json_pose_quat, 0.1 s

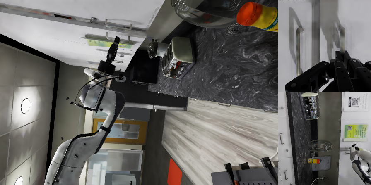R 703 -140 586, 76 -60 -26, 62 78 -1, 9. Camera 133 -606 569, 53 83 -15, 1 -19 -98
{"arm": {"position": [0.703, -0.140, 0.586], "rotation": [0.572, 0.259, 0.752, -0.201], "gripper": 0.009}}

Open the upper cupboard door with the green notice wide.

{"arm": {"position": [0.666, -0.099, 0.585], "rotation": [0.584, 0.271, 0.733, -0.217], "gripper": 0.000}}
